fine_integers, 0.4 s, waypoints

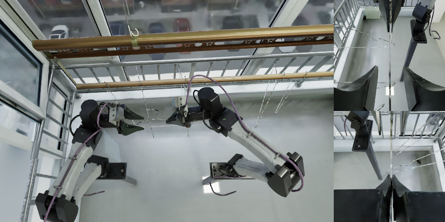R 167 -3 247, -5 96 -28, 100 5 -2, 2. L 162 110 244, 6 -100 -7, -100 -6 2, 41. Camera -119 -6 1031, 39 1 -92, 0 -100 -1
16672,-349,24694,-13810,-14271,-10186,166,16169,10954,24408,13088,-12154,12067,4116

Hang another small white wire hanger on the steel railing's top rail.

16664,-369,24651,-13831,-14272,-10168,0,16248,10860,23741,13104,-12149,12132,0
